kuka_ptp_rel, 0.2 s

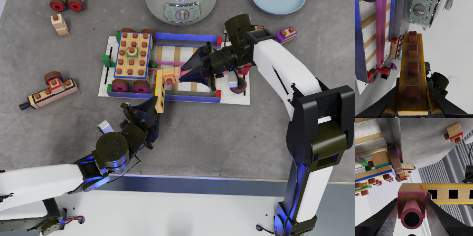R joints 17 116 91 -45 -62 131, 370 -25 139, -15 89 -43, -95 -1 31, 31. L joints -57 80 22 49 -29 -113, 274 39 154, 87 -46 -17, 30 22 93, 31. Camera -2 -28 795, 35 2 -94, 3 -100 -1

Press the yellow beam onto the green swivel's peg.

R: PTP_REL {A1 0.01, A2 0.01, A3 0.00, A4 0.05, A5 0.02, A6 0.26}
R: GRIP(44.1)
L: PTP_REL {A1 0.00, A2 0.10, A3 0.06, A4 -0.05, A5 0.02, A6 -0.24}
L: GRIP(0.0)
